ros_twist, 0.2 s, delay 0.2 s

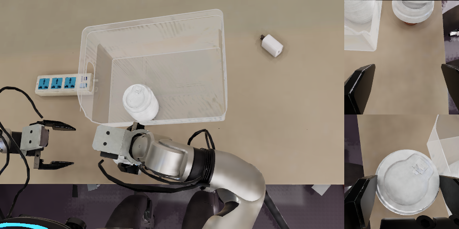R 225 58 104, 5 65 -76, 100 -9 -1, 70. L 220 207 96, 11 -70 -71, -99 -16 1, 81. Camera 155 -194 705, 24 24 -94, 11 -97 -22

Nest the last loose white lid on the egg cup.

right_twist: {linear: {x: -0.003, y: 0.003, z: -0.040}, angular: {x: 0.02, y: 0.01, z: 0.01}}
right_gripper: {position: 0.067}
left_twist: {linear: {x: 0.000, y: 0.000, z: 0.000}, angular: {x: 0.00, y: 0.00, z: 0.00}}
left_gripper: {position: 0.082}
